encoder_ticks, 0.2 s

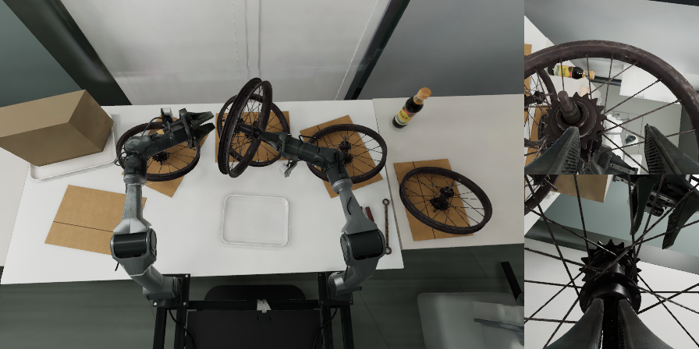R joints 10 102 -80 -82 -56 -28, 433 -41 353, 44 89 -8, -13 15 98, 9. L joints 4 105 -96 -86 66 -8, 469 124 393, 47 -87 -12, 15 -6 99, 45. Camera 0 -10 1193, 34 -2 -94, -3 -100 1
2162,3211,1141,1114,1416,1727,9,2094,3243,958,1066,2795,1961,45

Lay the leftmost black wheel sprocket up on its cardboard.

2147,3237,1068,1118,1383,1774,0,2094,3243,958,1066,2795,1961,44
